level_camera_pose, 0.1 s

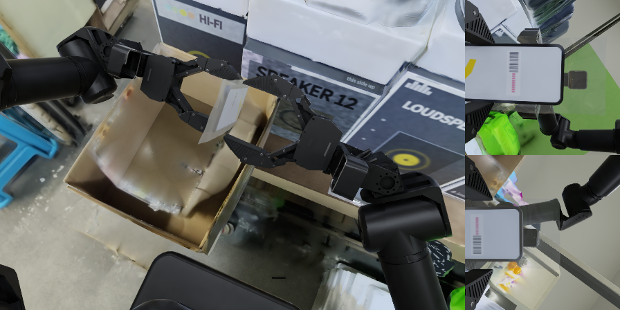R 0 476 252, -91 0 41, 33 -57 75, 90. L 6 520 283, 92 0 -40, -33 57 -75, 74. Camera 913, 0 94 34, 100 0 0
R500619313409500541533443575090 L501630321592500460467557425074

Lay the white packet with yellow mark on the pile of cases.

R498619313408500540533443575087 L501630321592500460467557425062
